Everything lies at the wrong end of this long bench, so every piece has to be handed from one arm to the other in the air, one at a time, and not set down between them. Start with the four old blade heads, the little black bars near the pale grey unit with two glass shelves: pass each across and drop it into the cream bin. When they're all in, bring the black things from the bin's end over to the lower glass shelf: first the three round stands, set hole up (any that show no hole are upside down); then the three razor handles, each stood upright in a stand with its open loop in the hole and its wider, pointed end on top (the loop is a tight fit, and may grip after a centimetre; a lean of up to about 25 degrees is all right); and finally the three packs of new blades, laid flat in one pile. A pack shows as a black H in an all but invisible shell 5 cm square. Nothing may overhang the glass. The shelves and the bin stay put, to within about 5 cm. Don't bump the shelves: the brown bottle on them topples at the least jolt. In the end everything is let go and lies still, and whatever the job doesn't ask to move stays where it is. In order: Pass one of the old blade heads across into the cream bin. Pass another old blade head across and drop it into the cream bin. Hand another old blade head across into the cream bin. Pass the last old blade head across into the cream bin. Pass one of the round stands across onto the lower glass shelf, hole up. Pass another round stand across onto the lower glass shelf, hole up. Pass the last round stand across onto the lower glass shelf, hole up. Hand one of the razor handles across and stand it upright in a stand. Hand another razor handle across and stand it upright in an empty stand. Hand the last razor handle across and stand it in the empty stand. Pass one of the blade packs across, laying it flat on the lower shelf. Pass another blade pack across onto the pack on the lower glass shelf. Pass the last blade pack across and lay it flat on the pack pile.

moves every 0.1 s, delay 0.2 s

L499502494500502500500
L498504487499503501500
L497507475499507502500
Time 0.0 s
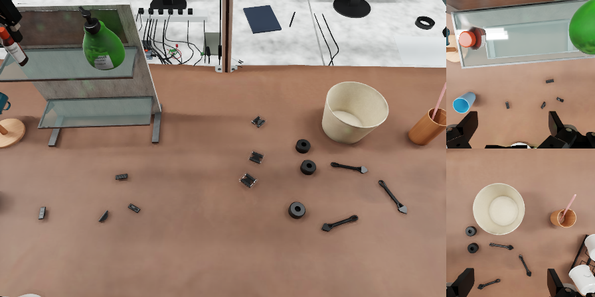C558 R638603388501600508600500496090e634553265 L379604381499600492600501498089e373553270

L495508463499510503500
L494509453500512504500
L492509447501513505500
L492510444501514505500
L492511443501514506500
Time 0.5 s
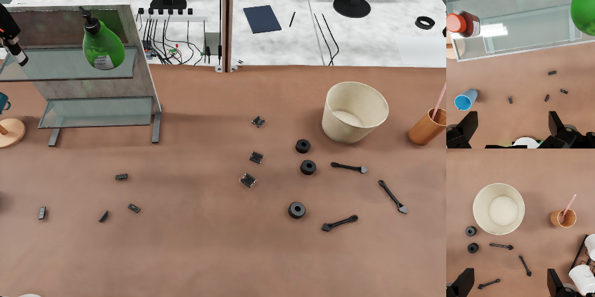C558 R638603388501600508600500496090e634553265 L378607375498599489600501491089e373552266

L493512444501514506500
L493513445501514506500
L493514446500515505500
L492515447500515505500
L491517448500515505500
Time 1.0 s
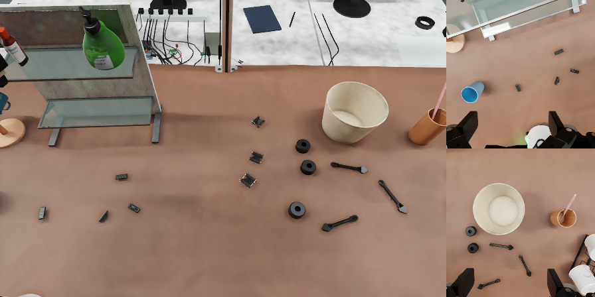C558 R638603388501600508600500496090e634553265 L376611357491599488597506477089e373550248

L491518450501515505500
L491522452501516505500
L491524453500516506500
L490529456500517506491
L490532460499517506491
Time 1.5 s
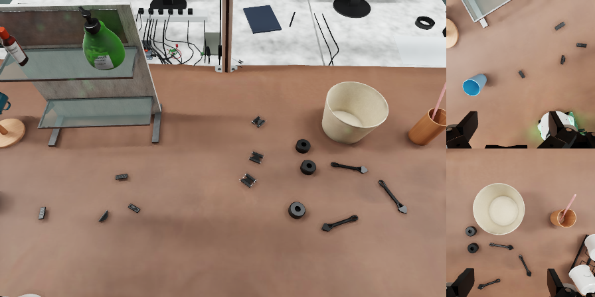C558 R638603388501600508600500496090e634553265 L373618339484598487591509459089e372552230

L490535465499518505492
L489538469499517505500
L489540474499517505500
L489542478498517505500
L490543483498517504500
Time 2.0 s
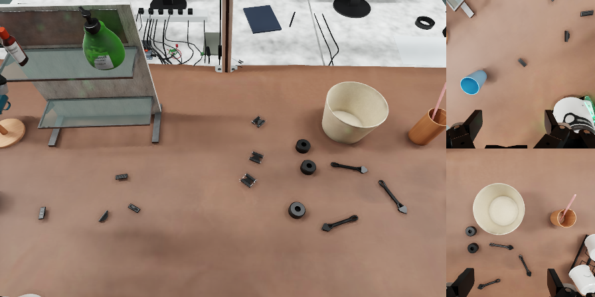C558 R638603388501600508600500496090e634553265 L370631327476596486581512443080e371556219

L490543487498516504500
L490543491498515504500
L490543494497515504500
L491544497497514503500
L492545499496514503500
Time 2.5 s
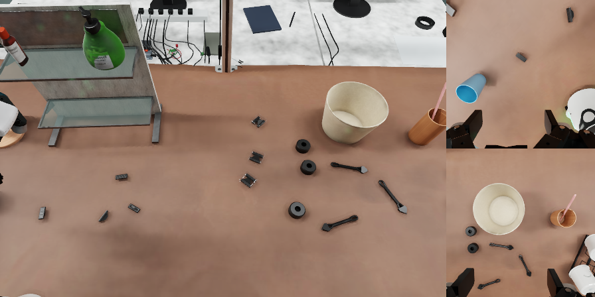C558 R638603388501600508600500496090e634553265 L367648322469594486569512429080e369557216

L492546501495514503500
L492547502495514504500
L492547503494514504500
L493547503494514504500
L493547503494514503500
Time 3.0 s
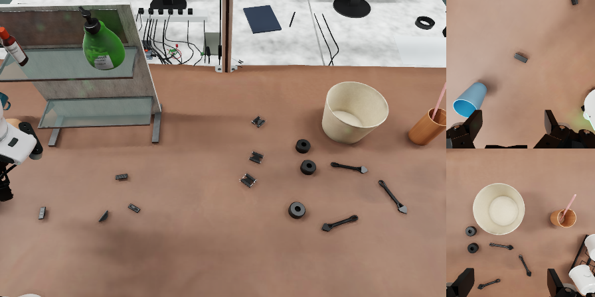C558 R638603388501600508600500496090e634553265 L364665321463592488557512419080e370555221

L493548504494513503500
L493548503494513503500
L492548503494513503500
L491548503494512504500
L490549503494511504500
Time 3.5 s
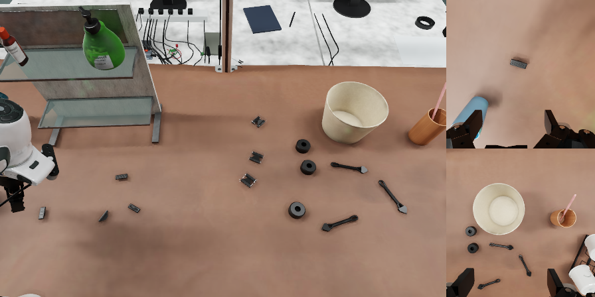C558 R638603388501600508600500496090e634553265 L362683322457590489542509410080e371552234

L490549503495510504500
L491550503495509503500
L493550503495508503500
L494546503496507502500
L496537505497505502500
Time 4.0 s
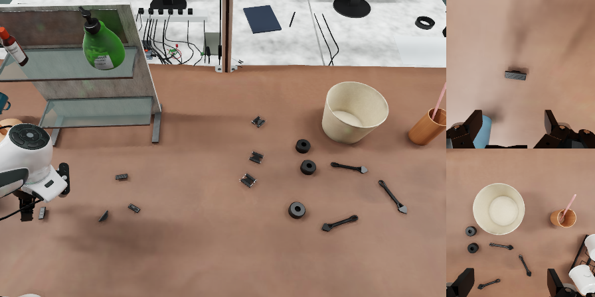C558 R638603388501600508600500496090e634553265 L359700322451587490528505404080e373551253

L497530507498504502500
L498525508498503502500
L498521508
L498518507500502501500
L498515507
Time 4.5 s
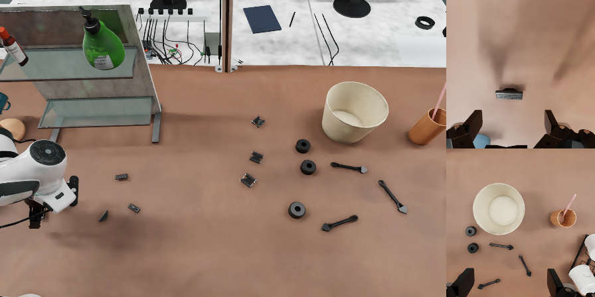C558 R638603388501600508600500496090e634553265 L358712321449585489522501402080e374553270

L497511506
L497510506500501500500
L497510506
L497511505
L497511505
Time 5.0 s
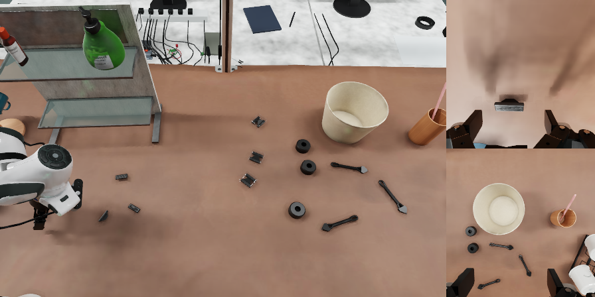C558 R638603388501600508600500496090e634553265 L358717322448585489520500402080e375556277

L497509504
L497507504
L497504505
L497503505
L497502505
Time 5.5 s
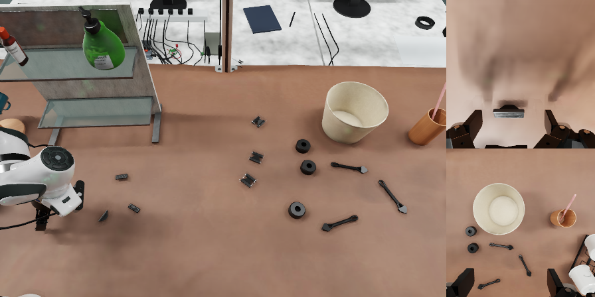C558 R638603388501600508600500496090e634553265 L358719322448585489519499402080e375557280

L497502505
L497502504
L497502504
L497502504
L497502504
L497502504
L497502503
L498502502
L499502501
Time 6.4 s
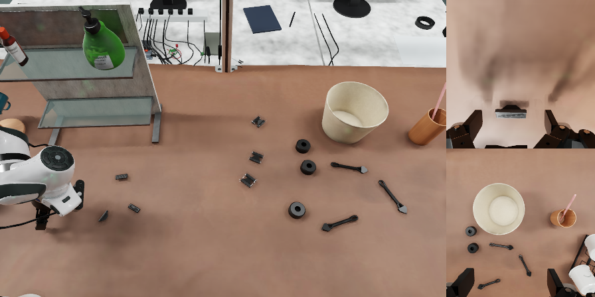C558 R638603388501600508600500496090e634553265 L358719322448585490519500402080e375557281

hold
hold
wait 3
L497501501
L495502501
L495502501
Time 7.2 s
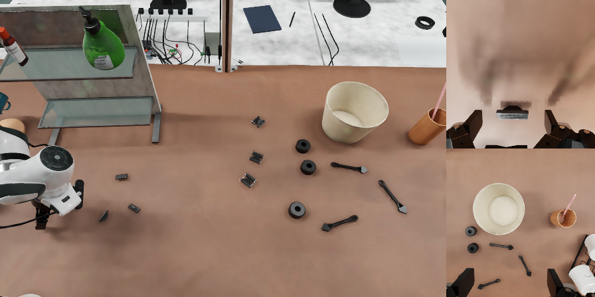C558 R638603388501600508600500496090e634553265 L357720323448585490519500402080e374557281

L496502500
L498501500
hold
hold
hold
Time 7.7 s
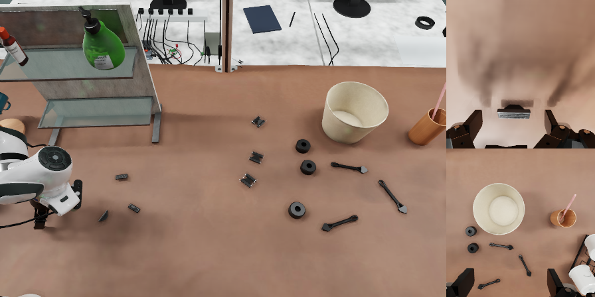C558 R638603388501600508600500496090e634553265 L356720323448585490519500402080e374558282

R496502499500499501460 L500500500500500500460
R492505499499499502460 L500499500500499500460
R484510497499498504460 L500499500500499500460
R477514496498497506476 L500499500500499500460
R469518495498496508491 L500500499500499500460
R465520495498495510500 L500500499499499500461
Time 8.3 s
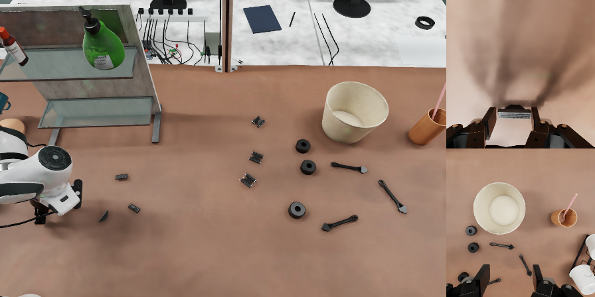C558 R637604388500600507600500496053e634553265 L356720323448585490520500402044e374558282

R463521495498494510500 L501489499500499499461
R463521495498494511500 L503479499500499498461
R465519496498494510500 L512467501502499496490
R468517497499495509500 L520456504503499494490
R472515497499495508500 L524451504504500493490
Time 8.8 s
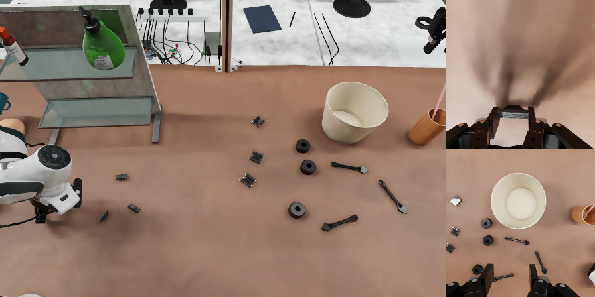C558 R626611386490599502599510501048e633553265 L356720324449585489521500402039e374557280

R473514497500496508500 L530451501505501493490
R473513497500496508500 L534454498505501493490
R473513497500496508500 L538458496505500493490
R472513497499496508500 L541460496504500492490
R472513497499496508500 L542461496504500492490
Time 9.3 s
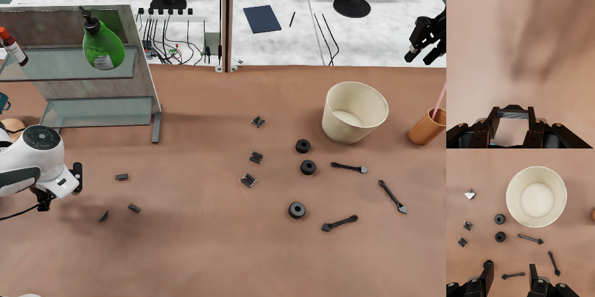C558 R617616384482598499598518505048e633553266 L366707329458591493524504403039e375552266

R472514498499496508500 L541462497504501492490
R472514498499496508500 L541462497504501492490
R472514498500496508500 L541463497504501492490
R472514497500496508500 L541463497503500491490
R471514497500496509500 L542463498503500491490
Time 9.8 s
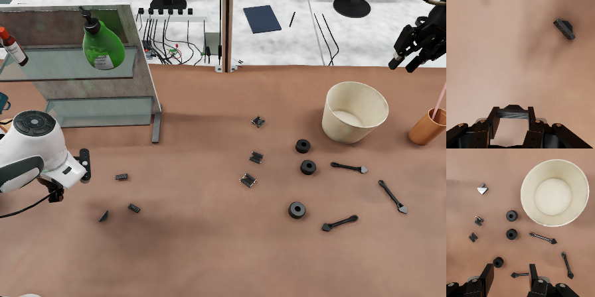C558 R609621383475597496596525508048e632553267 L381697333469595499527508404039e375550253

R470515496499496509500 L543463500503500491490
R473513497499496508500 L539467500503501492490
R471515497499496509500 L541470500503501492490
R467516497499496510500 L543472499502501491490
R464518496499495511500 L548476500502500490490
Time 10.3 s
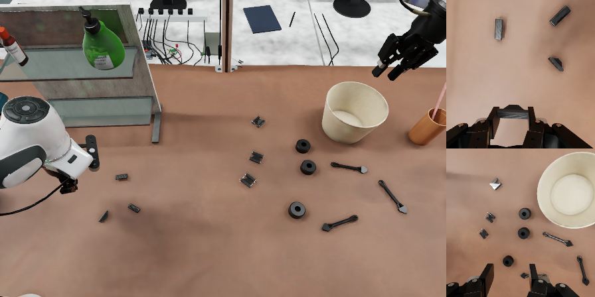C558 R601626382468594492594533512048e632554268 L395686336480598505531511405039e373550244

R463519496498495511500 L551478502502500490490
R463520496498495511500 L553483503502500490490
R463520496498495510500 L555488504502500489490
R463520496499495510500 L557493505502499489490
R462519496499496511500 L558498506502499489490
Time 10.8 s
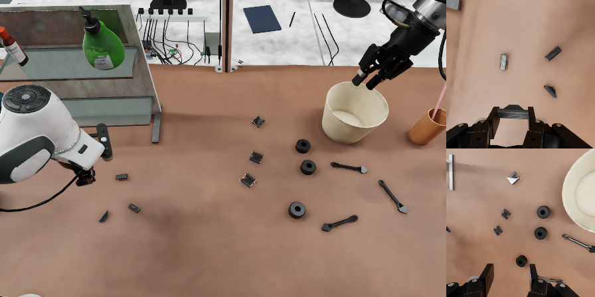C558 R589633380459590487589543516048e631555271 L410680340490599509533512406039e373550243

R462519496499496511500 L559501507501498489490
R463518495498496511500 L560502508500498489490
R463518495498495511500 L560502508500498489490
R463518496498495511500 L560501509500498489490
R463519497499496511500 L560501508501499489490
